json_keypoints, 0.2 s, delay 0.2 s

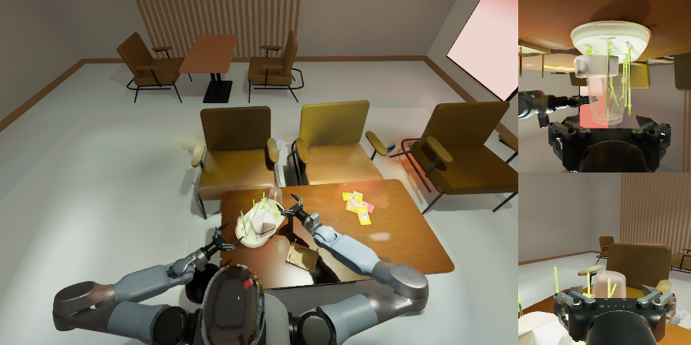R 598 -155 180, 78 61 -12, 62 -79 0, 103. L 413 80 178, 70 -71 -6, 71 71 -1, 103. Camera -56 -68 1175, 64 4 -76, 3 -100 -2
{"right": {"points": [504.4, -229.0, 194.4, 560.0, -107.1, 179.7, 636.1, -203.8, 180.2]}, "left": {"points": [329.0, 164.8, 185.7, 456.9, 123.1, 177.5, 369.9, 36.6, 178.5]}}

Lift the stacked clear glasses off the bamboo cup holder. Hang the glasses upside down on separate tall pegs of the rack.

{"done": true}
